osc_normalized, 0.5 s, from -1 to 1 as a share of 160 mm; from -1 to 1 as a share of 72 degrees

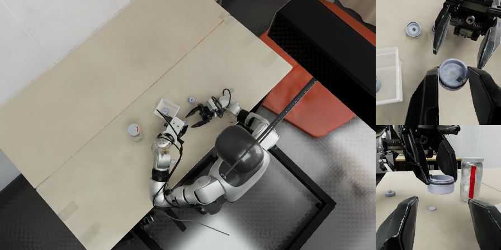R 261 -21 90, 19 96 20, 98 -19 -1, 43. L 264 15 110, 15 -82 -55, -98 -20 2, 24. Camera -24 255 1392, 21 -19 -96, -67 -74 0

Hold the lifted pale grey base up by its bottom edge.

[0.009, 0.083, 0.018, 0.000, 0.000, 0.000, -0.02, 0.000, 0.000, 0.000, 0.000, 0.000, 0.000, 1.00]
